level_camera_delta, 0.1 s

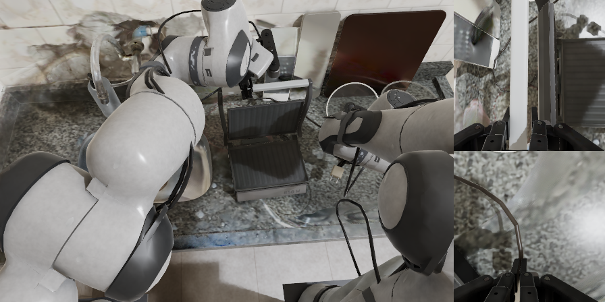R 361 883 397, -3 100 4, 88 4 -47, 5. L 63 725 551, 22 97 12, 13 10 -99, 26. Camera 973, 0 90 44, 100 0 0

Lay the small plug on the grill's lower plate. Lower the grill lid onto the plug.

R468489490501529505495 L500500500500500500499
